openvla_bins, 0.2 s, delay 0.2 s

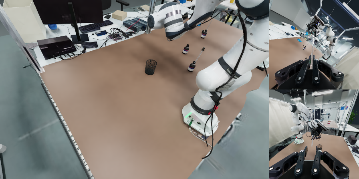R 449 -664 985, -49 82 -29, -87 -42 26, 36. L 354 -503 929, 76 -36 54, 60 6 -80, 9. Camera 755, 8 -64 -76

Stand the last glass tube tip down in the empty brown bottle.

128 127 127 128 128 128 105 128 128 128 128 128 128 0
